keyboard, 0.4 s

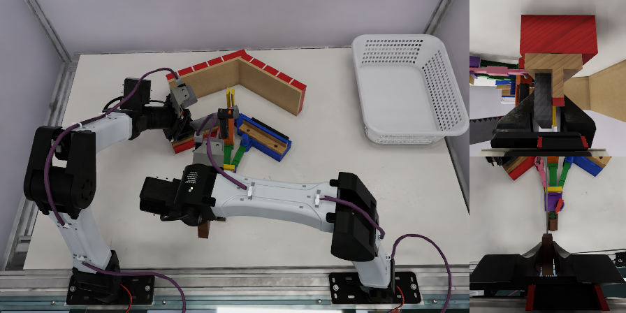R -86 783 335, 3 78 62, 99 5 -11, 22. L -140 863 589, 79 50 34, -40 0 92, 22. Camera 929, -3 87 50, 100 3 0

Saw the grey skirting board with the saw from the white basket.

R> a1 j1 x22 L> x22
